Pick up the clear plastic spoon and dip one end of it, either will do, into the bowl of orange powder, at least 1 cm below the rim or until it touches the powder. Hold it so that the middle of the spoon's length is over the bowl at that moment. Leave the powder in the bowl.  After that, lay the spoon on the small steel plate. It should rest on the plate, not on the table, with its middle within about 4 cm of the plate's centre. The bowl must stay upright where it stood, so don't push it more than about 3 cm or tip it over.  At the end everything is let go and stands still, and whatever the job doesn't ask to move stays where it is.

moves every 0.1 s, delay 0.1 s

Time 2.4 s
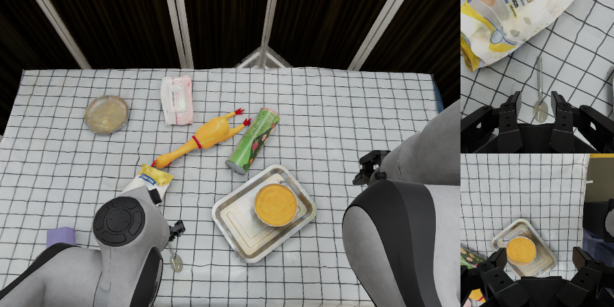C568 R561627278500600499498499400085e556542160 L463686271497600502591502540040e448536196

L509520498498496496500
L509511499499497496500
L508505500
L506503501
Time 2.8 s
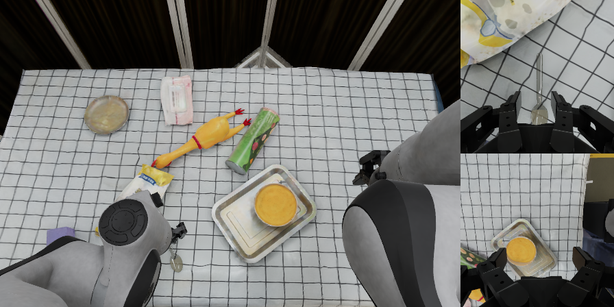C568 R561627278500600499498499400085e556542160 L464691270499600500590501543040e445536208

L505503501
L504503501
L503503500
L502502500
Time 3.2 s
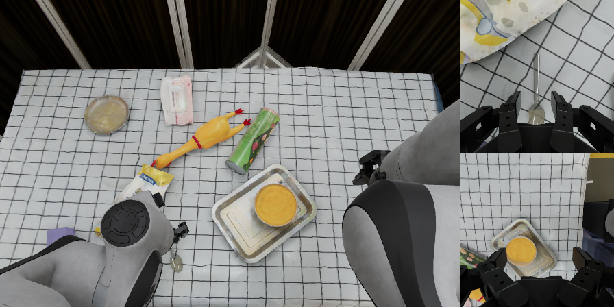C568 R561627278500600499498499400085e556542160 L465692271500600501590500544040e445536209

hold
hold
hold
hold
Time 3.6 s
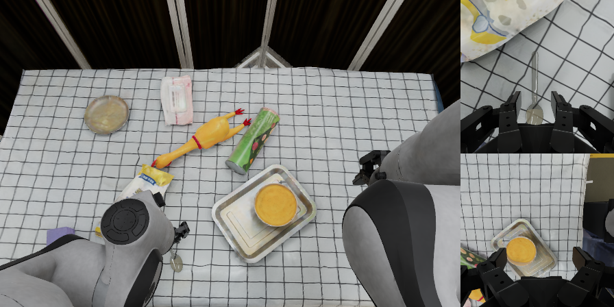C568 R561627278500600499498499400085e556542160 L466692271501600500590499544040e444536211

hold
L499502500
L499505501
L499505501
L500508500499500500500
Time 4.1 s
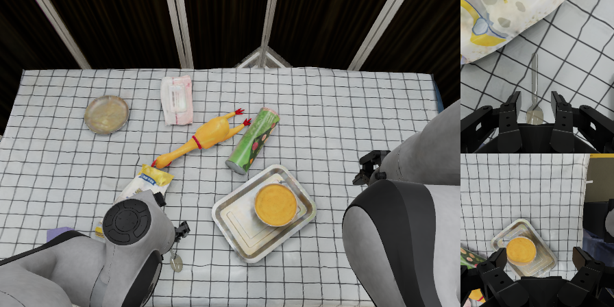C568 R561627278500600499498499400085e556542160 L465693271500600501590500544040e443536212

L501509499
L502508499
L502508500
L501509501
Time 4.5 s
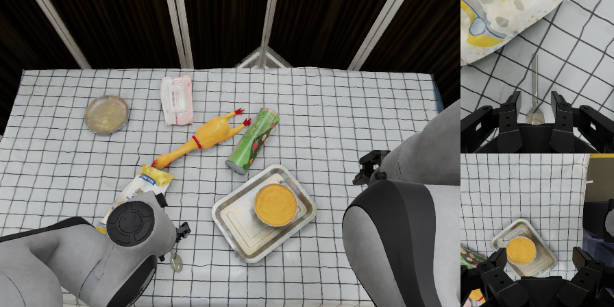C568 R561627278500600499498499400085e556542160 L465694271499600501590500543040e439537217

L499508501
L501509501
L502510500
L503507500
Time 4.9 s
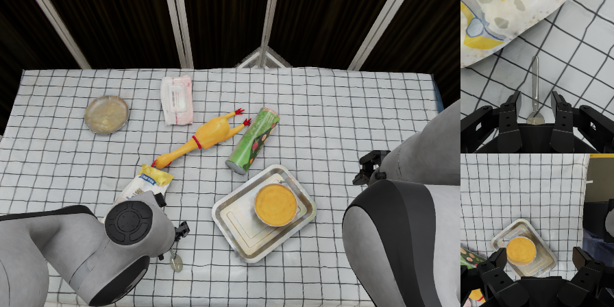C568 R561627278500600499498499400085e556542160 L465696272500600501590500543040e435538222

L503507500
L502507500
L501508501
L501509501
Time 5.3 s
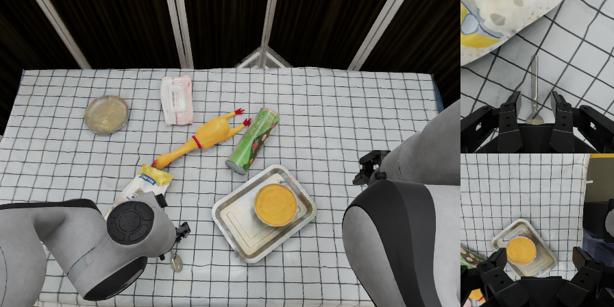C568 R561627278500600499498499400085e556542160 L465698272500600501590499544040e433540226

L501509501
L502510501
L502510501
L502510502
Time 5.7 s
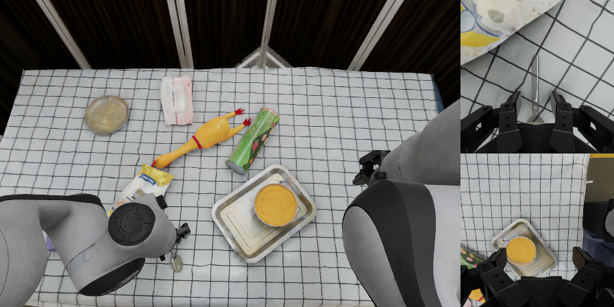C568 R561627278500600499498499400085e556542160 L465700271500600500590499544040e432541229

L502509502
L500500500
L500500500500500500500
L500499500
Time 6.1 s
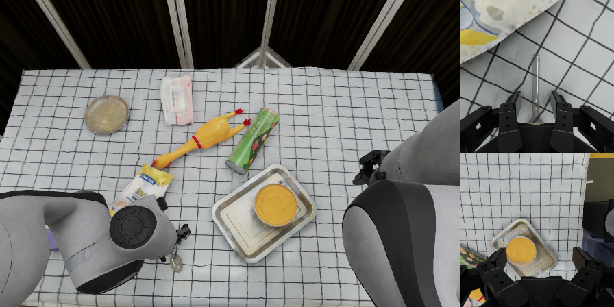C568 R561627278500600499498499400085e556542160 L465701271500600501590499544040e432541230

L499498499
L499497499
L499497499
L499497499
